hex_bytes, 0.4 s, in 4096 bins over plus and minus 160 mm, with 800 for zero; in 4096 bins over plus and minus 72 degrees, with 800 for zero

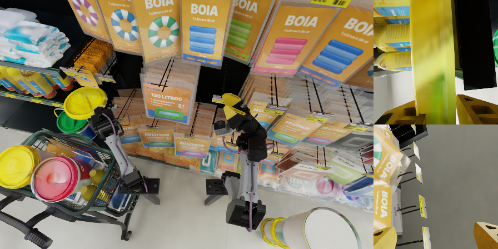R 136 453 332, -73 -61 31, -8 -37 -93, 65. L -545 962 630, -76 11 64, 9 99 -6, 21. Camera 1838, 2 87 49, 100 -2 0

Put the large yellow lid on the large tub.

8008008008008008004DC7F77897B47FC801804FFF
